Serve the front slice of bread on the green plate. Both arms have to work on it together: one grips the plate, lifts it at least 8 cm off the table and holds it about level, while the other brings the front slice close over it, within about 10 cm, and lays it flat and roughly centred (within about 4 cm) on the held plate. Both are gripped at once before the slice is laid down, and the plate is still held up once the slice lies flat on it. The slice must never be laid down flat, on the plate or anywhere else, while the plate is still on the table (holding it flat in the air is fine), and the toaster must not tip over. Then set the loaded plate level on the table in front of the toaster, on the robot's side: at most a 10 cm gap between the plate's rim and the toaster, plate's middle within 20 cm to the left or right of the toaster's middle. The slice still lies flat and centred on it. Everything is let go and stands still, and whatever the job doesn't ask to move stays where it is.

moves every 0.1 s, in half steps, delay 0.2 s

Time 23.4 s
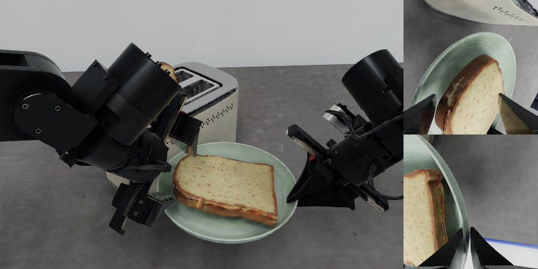C534 R530597350439578513577562485005 L492584347540573556544432559059

L462462453
L463456457
L476474476
L487492491
L494500500
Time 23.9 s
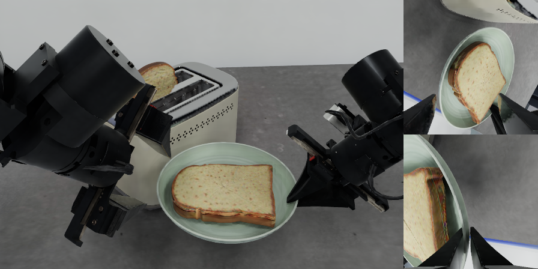C534 R530597350439578513577562485005 L485575337540573556543432559059

hold
hold
hold
hold
hold
hold
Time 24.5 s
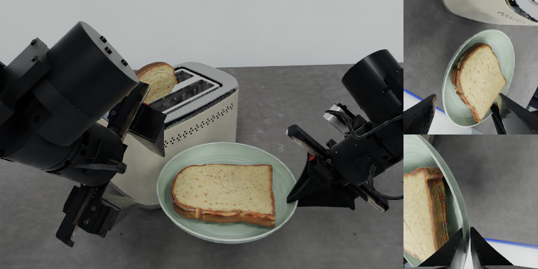C534 R530597350439578513577562485005 L485575337539574555544432559059

hold
R500512500
R500526498
R498550496498500498495
R498566498
R498550502
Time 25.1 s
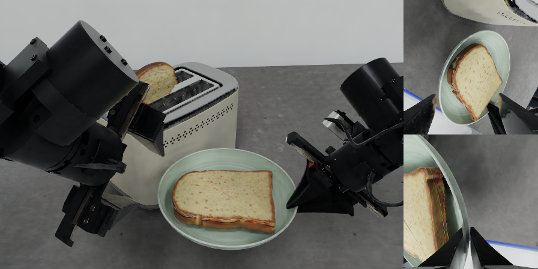C534 R530602349440579511577561484005 L484575337539574556544432559059

R498544504
R498546506
R500550502
R500534506
R497526508502502500495
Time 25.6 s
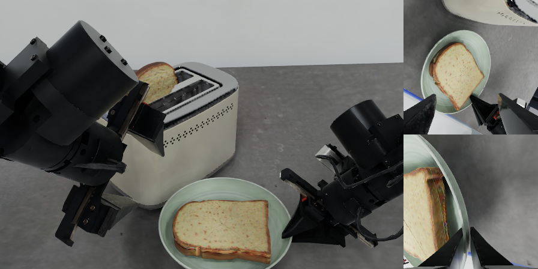C534 R530616347440579510578561484005 L484575337539574556544432559059

R500524506
R500522504
R500518504
R500516504
R502516504
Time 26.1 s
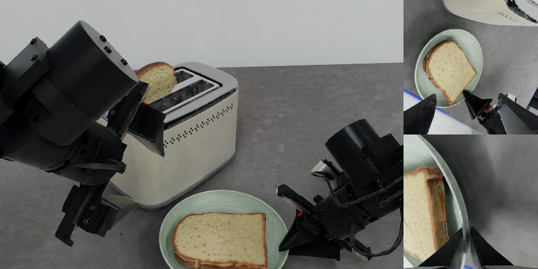C534 R530621348440579510578561483005 L484575337539574556544432559059

R502516504
R502516504
R502508502
R502504502
R502502502
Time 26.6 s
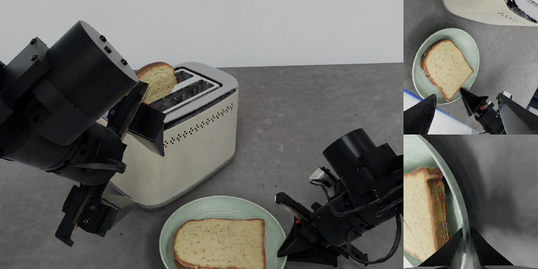C534 R530624348440579511577561483005 L484575337539574556544432559059

R502502502
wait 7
R502502500500500500514
R502502500500500500512
R502502498498500500509
R502502496
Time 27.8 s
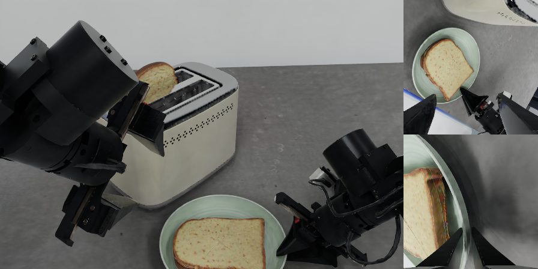C534 R530624349440579512577562484016 L484575337539574556544432559059

R502502496
hold
R504494498
R508488499
R518472496
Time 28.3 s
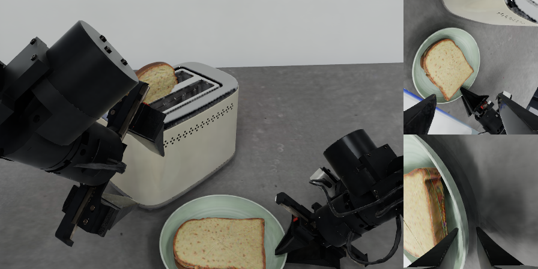C534 R530624348440579511577561483016 L484575337539574556544432559059

R525460494
R527444490
R525436488
R519448490
R513462489
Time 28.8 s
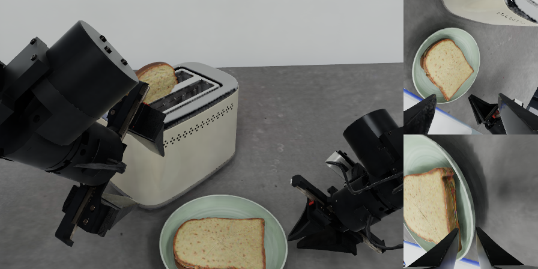C534 R535613348439579512577562483016 L484575337539574556544432559059

R507482491
R502492496
hold
hold
hold
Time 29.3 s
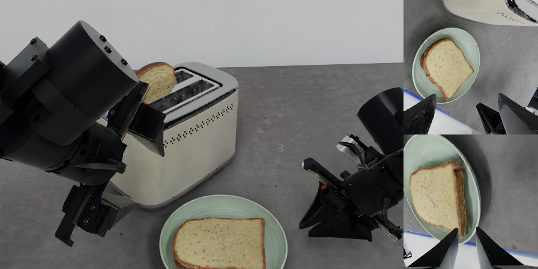C534 R537608347440579511577561483016 L484575337539574556544432559059

hold
hold
hold
hold
hold
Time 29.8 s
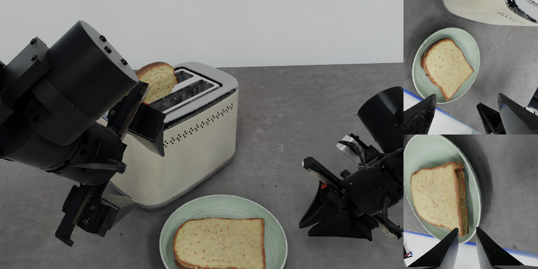C534 R537608347440579511577561483016 L484575337539574556544432559059

hold
hold
hold
hold
hold
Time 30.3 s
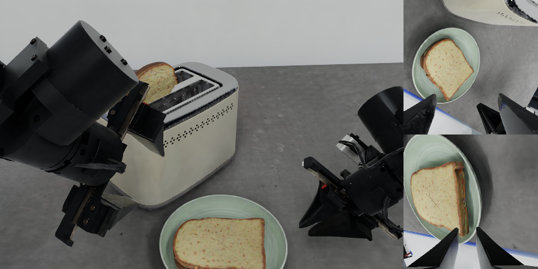C534 R537608347440579511577561483016 L484575337539574556544432559059

done
